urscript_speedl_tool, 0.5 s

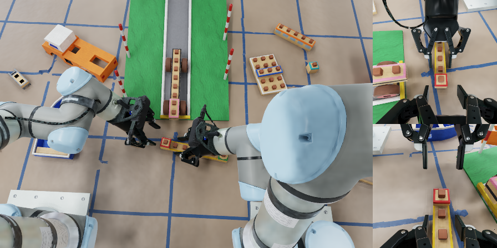R -11 879 292, -69 71 15, 21 -1 98, 49. L -89 821 309, 55 82 -12, -22 0 -98, 55. Camera 900, 1 92 39, 100 -1 0

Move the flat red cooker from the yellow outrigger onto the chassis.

speedl(in_tool([-0.001, 0.000, 0.000, 0.00, 0.01, 0.01]), a=5) # right
rq_move(229) # right
speedl(in_tool([0.000, 0.000, 0.000, 0.00, 0.00, 0.00]), a=5) # left
rq_move(94) # left
